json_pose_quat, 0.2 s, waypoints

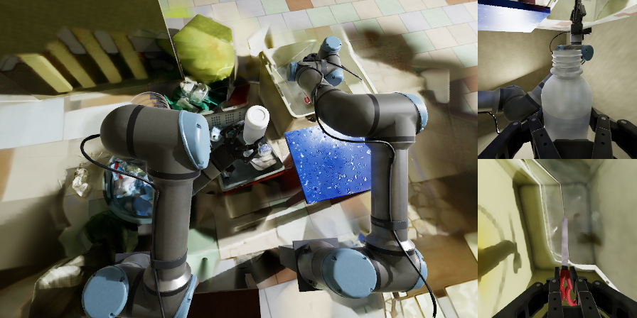R 815 -454 305, 0 0 -100, 21 -98 0, 20. L 440 -106 642, 56 -80 20, 82 57 0, 68. Camera 110 -6 1333, 32 -5 -95, -7 -100 3
{"right": {"position": [0.815, -0.454, 0.305], "rotation": [0.001, 0.995, 0.103, 0.001], "gripper": 0.020}, "left": {"position": [0.440, -0.106, 0.642], "rotation": [0.688, 0.291, 0.560, -0.359], "gripper": 0.068}}

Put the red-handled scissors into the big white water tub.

{"right": {"position": [0.815, -0.454, 0.316], "gripper": 0.053}, "left": {"position": [0.440, -0.106, 0.641], "gripper": 0.027}}
